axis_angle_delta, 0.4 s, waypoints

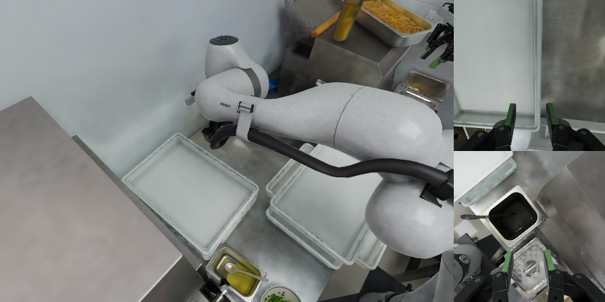R 316 -375 427, 20 21 -96, 80 -60 4, 45. L 702 272 270, -1 11 -99, 5 -99 -11, 45. Camera 352 625 910, 38 -43 -82, -75 -66 0

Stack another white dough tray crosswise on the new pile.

right position: 0.5 -1.5 0.8; rotation: -0.05 0.90 0.43 3.5; gripper: 4.5
left position: -0.1 0.0 0.2; rotation: -0.92 0.26 0.31 0.1; gripper: 4.5
